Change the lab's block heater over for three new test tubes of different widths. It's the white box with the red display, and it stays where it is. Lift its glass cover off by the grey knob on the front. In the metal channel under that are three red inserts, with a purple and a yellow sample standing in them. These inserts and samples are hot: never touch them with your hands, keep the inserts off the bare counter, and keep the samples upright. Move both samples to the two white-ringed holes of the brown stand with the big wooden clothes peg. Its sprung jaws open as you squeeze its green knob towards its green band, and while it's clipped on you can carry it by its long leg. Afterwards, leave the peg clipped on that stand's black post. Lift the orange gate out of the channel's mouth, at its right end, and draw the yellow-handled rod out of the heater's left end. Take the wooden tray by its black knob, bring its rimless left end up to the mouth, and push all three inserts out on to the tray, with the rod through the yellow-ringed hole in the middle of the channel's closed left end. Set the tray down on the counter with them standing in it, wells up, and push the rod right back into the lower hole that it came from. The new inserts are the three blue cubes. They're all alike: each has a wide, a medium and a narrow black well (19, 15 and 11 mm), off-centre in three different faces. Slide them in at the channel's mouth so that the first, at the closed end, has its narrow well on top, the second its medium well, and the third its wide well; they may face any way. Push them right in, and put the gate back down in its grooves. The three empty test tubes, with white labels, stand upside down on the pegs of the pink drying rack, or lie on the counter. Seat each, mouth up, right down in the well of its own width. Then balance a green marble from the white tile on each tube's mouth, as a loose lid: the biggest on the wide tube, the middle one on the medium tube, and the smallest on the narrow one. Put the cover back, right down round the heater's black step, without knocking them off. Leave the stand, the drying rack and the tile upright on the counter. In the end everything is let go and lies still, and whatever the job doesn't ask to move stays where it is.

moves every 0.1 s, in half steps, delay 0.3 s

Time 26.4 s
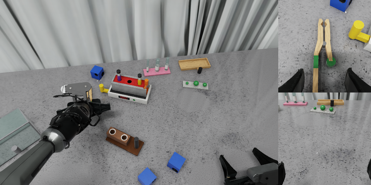C552 R576652309481525595598497520100 L454653355488568573599500517051

L499514510
L498528520
L497536526
L493538527
L491530523
L492518517
L492514515
L490514515
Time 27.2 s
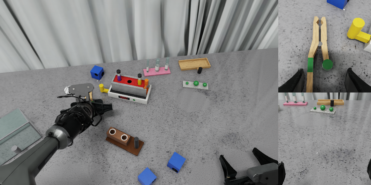C552 R576652309481525595598497520100 L455658358489568573599499516051

L490516515
L488518513
L490518513
L491516511
L491508509
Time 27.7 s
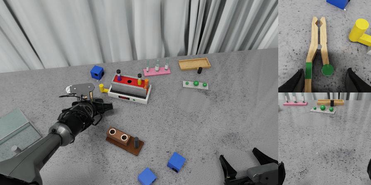C552 R576652309481525595598497520100 L455661361489567573599499515051

L489504505
L490502503
L490502503
L490502503
L492502501
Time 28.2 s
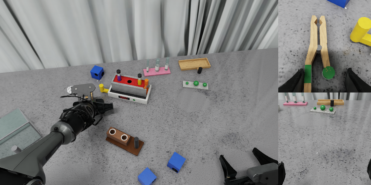C552 R576652309481525595598497520100 L455663362489568573599499515051

L494502501
L496502500
hold
hold
hold
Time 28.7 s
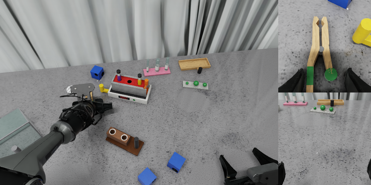C552 R576652309481525595598497520100 L454663363489567573599500516051

L498500498500498502466
L498500500500500502466
L498500500500500502480
L500502498500500500493
L500502498500500500493
L502500500500500500493
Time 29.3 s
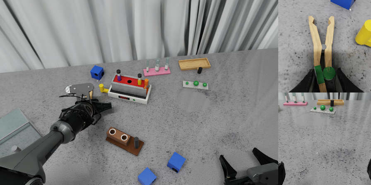C552 R576652309481525595598497520100 L453663363488567573599500517025

L502502498
hold
hold
hold
L502470498
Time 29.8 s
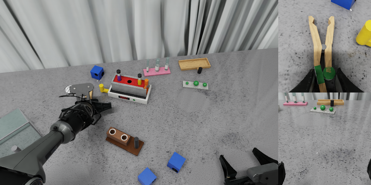C552 R576652309481525595598497520100 L453663363487567573599500517025

L502440498
L516404498502508504490
L532376498504512502490
L554370490506520501490
L565374482504526500490
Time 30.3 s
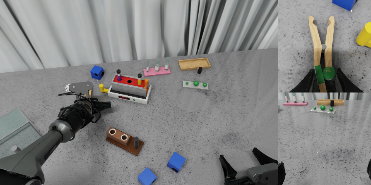C552 R576652309481525595598497520100 L453657362486569571598502517025

L574382473504530498490
L579388467504534497490
L583398466505538495490
L585408464505540495504
L569448482507532495500
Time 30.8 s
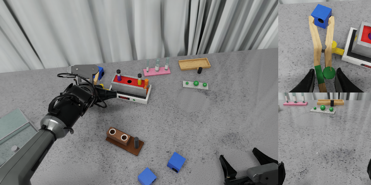C552 R576652309481525595598497520100 L462637359495569572600503504025

L553482498507522495490
L537502511509514495490
L529502514509508495490
L524506517509506495504
L520508519507506493500
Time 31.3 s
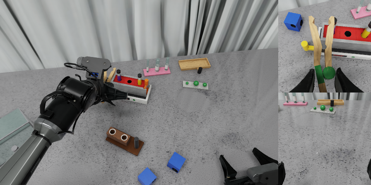C552 R576652309481525595598497520100 L474627353510570570599502484025

L517510522509504493490
L515510522509504495490
L513510522509502495490
L511506522509502495490
L512500520509502493504
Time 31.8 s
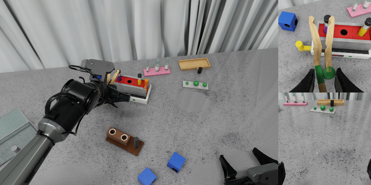C552 R576652309481525595598497520100 L476630353512570570598502482025

L512494518509502493500
L510492515509502495490
L510490515507502495490
L510490515507502493490
L508490515509502493504
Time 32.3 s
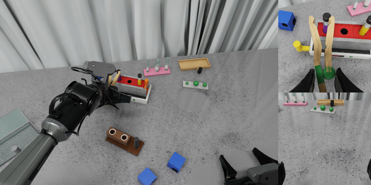C552 R576652309481525595598497520100 L477632354512570570598502481025

L508488513509500495500
L507492509504500497490
L502496504
L498498502500500498504
L500496502
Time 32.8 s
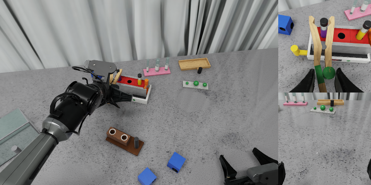C552 R576652309481525595598497520100 L478631356514568572598501480025

L502496500502500500490
L502496500
L500496500502500500504
hold
L500498500500500500490
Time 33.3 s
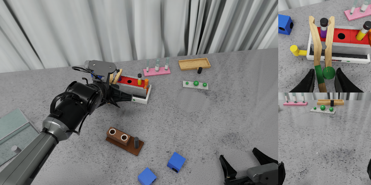C552 R576652309481525595598497520100 L478632356514568572598500481025

hold
L498498500500500500504
L499502508500506496500
L498508516499512494490
L502518518497516492490
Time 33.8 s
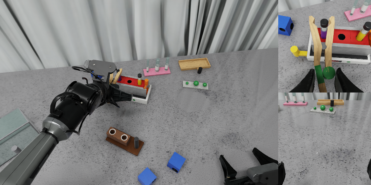C552 R576652309481525595598497520100 L478632356514568572598500481025

L504524517497514492504
L506524515499510494500
L507522509498506496490
L508524503
L506528499498502496504
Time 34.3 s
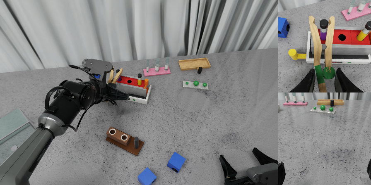C552 R576652309481525595598497520100 L477634359522568570596497473025

L504528498
L504526498498500496490
L504518498
L504514498497500496504
L504512498
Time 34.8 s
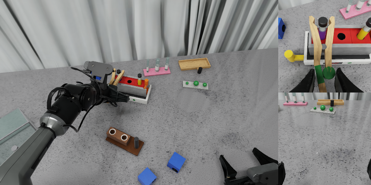C552 R576652309481525595598497520100 L477637360523567570596497471025

L504510498496500498490
L504510498
L504508498497500496504
L502506498
L502504498498500498490
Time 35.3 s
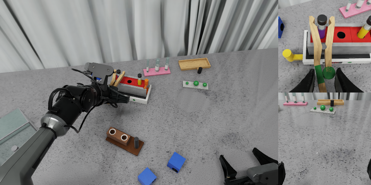C552 R576652309481525595598497520100 L478638360524567570596496471025

L502504498
L500504498500500500504
hold
L500500500500498500490
hold
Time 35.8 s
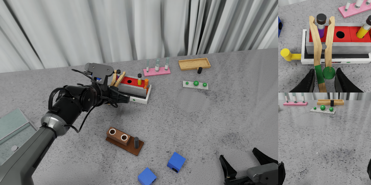C552 R576652309481525595598497520100 L478639360525568569596495471025

L500496502502500500504
hold
L500496500502500500490
hold
L498498500500500502504
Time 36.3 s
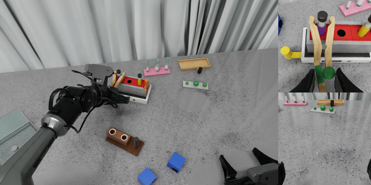C552 R576652309481525595598497520100 L478639359524568569596494472025

L502498498500500502514
L504498498
L508498497
L513498495
L512498497500502498514
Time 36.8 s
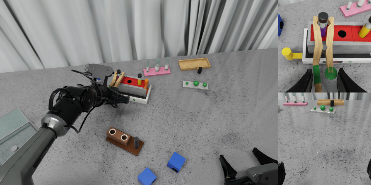C552 R576652309481525595598497520100 L477639360523568570596496472037

L510498497500502498514
L506498499500502500507
L506498499
L506500499
L506498499
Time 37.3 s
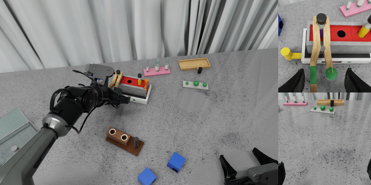C552 R576652309481525595598497520100 L478639360523568570596495472051

L506498499
L506500499
L504498498
hold
hold
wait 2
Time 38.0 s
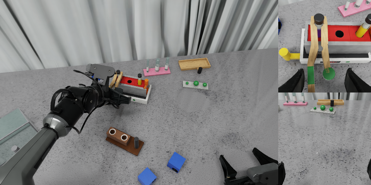C552 R576652309481525595598497520100 L479639359524567570596495471051

hold
L493504491502494500500
L488508484504492502500
L484510480506490503500
L482508482508490503500
L485504488506494503500
L485502492506496503478
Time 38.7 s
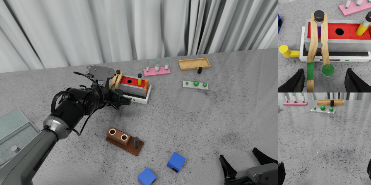C552 R576652309481525595598497520100 L478640358522568570596496474051

L483502494506496503478
L479504493506496503489
L478506495504496502500
L482504498
L486502500
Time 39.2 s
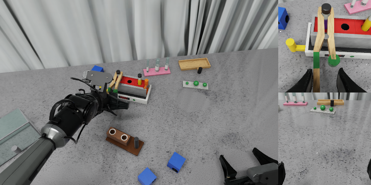C552 R576652309481525595598497520100 L476640355519566573597497478030

L488502501
L488504501
L490504501
L490504501
L492502501
L494500501
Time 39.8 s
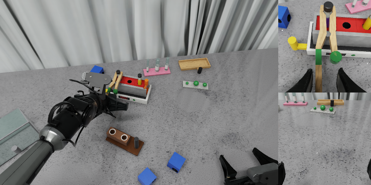C552 R576652309481525595598497520100 L475641355518565574598497478030

L498500500
hold
hold
hold
hold
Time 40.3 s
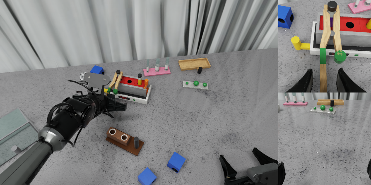C552 R576652309481525595598497520100 L474641355517565574598498479030

L500500500500500500470
L500500500500500500470
L500500500500500500485
L500500500500500500493
L502500500500500500493
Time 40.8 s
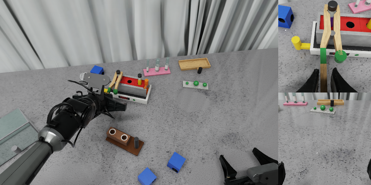C552 R576652309481525595598497520100 L474641355517565574598499479011

L502500500500500500493
hold
hold
hold
hold
L502488500496500503493
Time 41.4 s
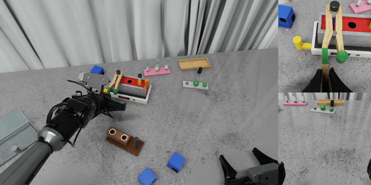C552 R576652309481525595598497520100 L473641355517565574598499479007

L502478502493500505493
L502456500494500503493
L500442500
L500436500
L500430498
L500448498
L500470496
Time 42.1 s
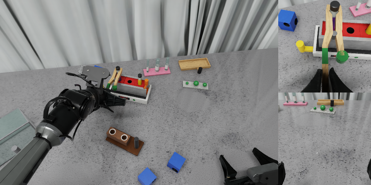C552 R576652309481525595598497520100 L473634355515567573598500480007

L502484468
L505488438498504500493
L505490442
L502496436
L497504429498502502493
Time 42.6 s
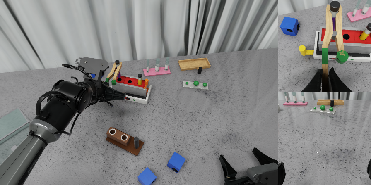C552 R576652309481525595598497520100 L474626352516567572598500479007

L496508415498504502493
L498508437
L495512439
L492520433496504503493
L490526420496504503493
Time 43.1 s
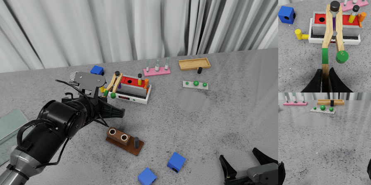C552 R576652309481525595598497520100 L474625338518567572597499477007

L491524442496504503493
L489530444496502503493
L485538438496502503493
L484542432494504503493
L488536448494502503493
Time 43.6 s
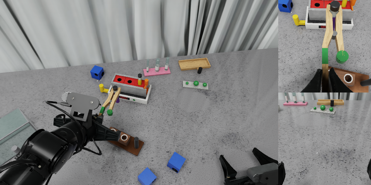C552 R576652309481525595598497520100 L472626322520566572597499474008

L491536461493502505493
L490538467493502505493
L489540471493502507493
L491538477493502507493
L494532485493502507493
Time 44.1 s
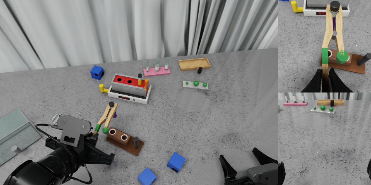C552 R576652309481525595598497520100 L470629310523565572596498472008

L497532494493500507493
L498536498493500507493
L498538500493500507493
L500538502493500507493
L502536502495502507493
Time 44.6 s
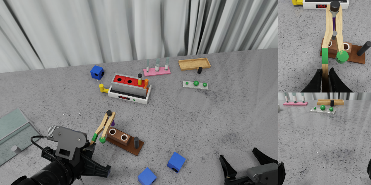C552 R576652309481525595598497520100 L468632306523565572596498471008

L502530504495502505493
L501526506495502505493
L501520508495500507493
L501520506493500507493
L499520506493500507493
